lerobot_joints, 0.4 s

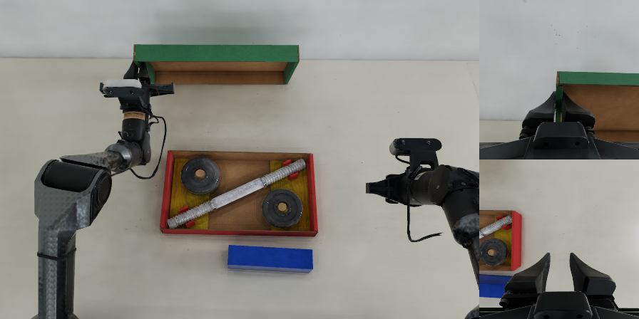R joints -7 82 -49 7 42 -12, 306 -325 142, 33 1 -94, 1 -100 -1, 36. L joints -11 139 -77 -13 -68 7, 606 233 155, 98 2 18, 2 -100 0, 8. Camera 11 0 909, 42 0 -91, 2 -100 1
{"right_j1.pos": -7.3, "right_j2.pos": 81.6, "right_j3.pos": -49.3, "right_j4.pos": 7.1, "right_j5.pos": 42.5, "right_j6.pos": -12.1, "right_grip.pos": 36, "left_j1.pos": -11.5, "left_j2.pos": 139.2, "left_j3.pos": -77.4, "left_j4.pos": -13.4, "left_j5.pos": -68.4, "left_j6.pos": 7.3, "left_grip.pos": 8}

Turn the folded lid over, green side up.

{"right_j1.pos": -7.3, "right_j2.pos": 81.6, "right_j3.pos": -49.3, "right_j4.pos": 7.1, "right_j5.pos": 42.5, "right_j6.pos": -12.1, "right_grip.pos": 36, "left_j1.pos": -11.4, "left_j2.pos": 139.4, "left_j3.pos": -77.3, "left_j4.pos": -13.4, "left_j5.pos": -68.2, "left_j6.pos": 7.2, "left_grip.pos": 26}
